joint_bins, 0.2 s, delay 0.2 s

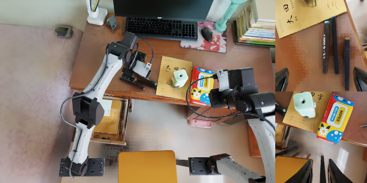R joints 9 73 82 -74 0 1, 275 -266 247, 42 7 -91, 14 -99 -1, 26. L joints -25 138 137 -72 20 92, 456 32 125, 11 -42 -90, -84 44 -31, 97. Camera 42 46 921, 35 -1 -94, -1 -100 0

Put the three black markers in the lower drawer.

128 128 128 128 128 128 65 128 129 126 129 129 129 255
